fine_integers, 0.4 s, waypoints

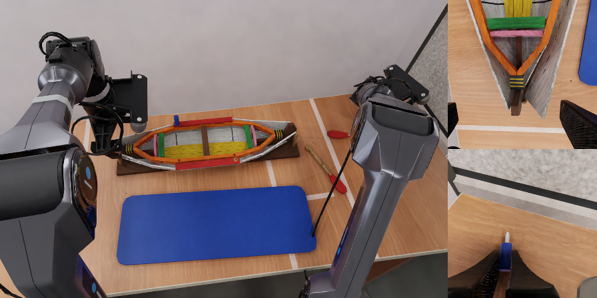R 451 -502 18, 27 -69 -68, -93 -36 0, 10. L 396 182 117, 12 1 -99, -99 1 -12, 99. Camera -31 6 646, 56 -7 -83, -12 -99 0
45097,-50165,1811,20781,-14314,9175,1021,39638,18247,11695,-21493,21594,-1238,9910

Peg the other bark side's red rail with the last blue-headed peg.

42024,-37921,10607,20704,-19731,6240,0,39635,18257,11671,-21495,21592,-1243,9958
